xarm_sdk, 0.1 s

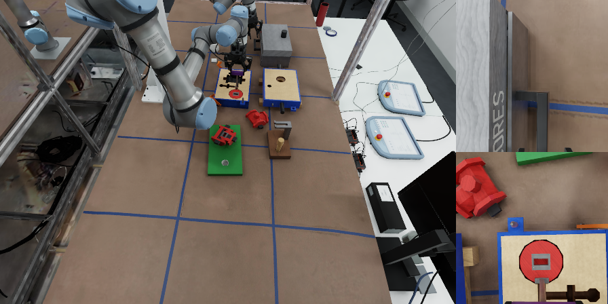R 410 -62 179, 0 0 -100, -100 6 0, 65. L 503 420 116, 24 0 -97, -97 -2 -24, 42. Camera 421 -1147 986, -3 58 -82, 100 6 1
right.set_servo_cartesian([410.3, -62.0, 179.4, 179.8, 0.0, -93.6])
right.set_gripper_position(627)
left.set_servo_cartesian([502.9, 420.1, 116.2, -166.3, -0.2, -88.6])
left.set_gripper_position(407)

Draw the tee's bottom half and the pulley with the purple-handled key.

right.set_servo_cartesian([409.5, -70.9, 169.5, 179.8, -0.1, -93.7])
right.set_gripper_position(233)
left.set_servo_cartesian([503.0, 420.2, 116.3, -166.3, -0.2, -88.6])
left.set_gripper_position(404)
